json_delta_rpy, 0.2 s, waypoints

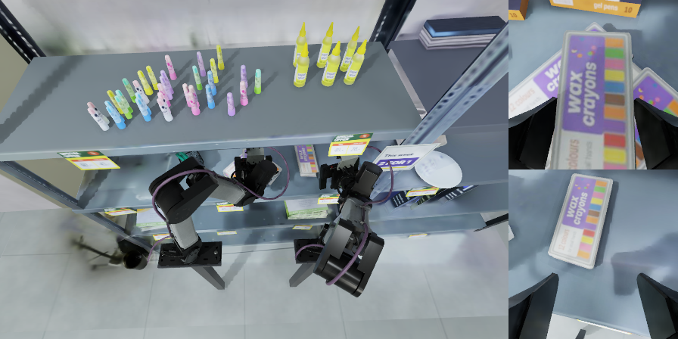R 268 -273 90, 89 24 -38, 25 -97 -1, 86. L 314 10 62, 92 2 -38, 2 -100 -1, 80. Camera -199 15 880, 52 -1 -85, -3 -100 -1

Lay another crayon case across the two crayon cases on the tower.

{"right": {"position": {"x": 0.0, "y": 0.1, "z": -0.1}, "rotation": {"roll": 0.1, "pitch": 0.1, "yaw": 0.1}, "grip": 1.00}, "left": {"position": {"x": 0.0, "y": 0.0, "z": 0.1}, "grip": 1.00}}
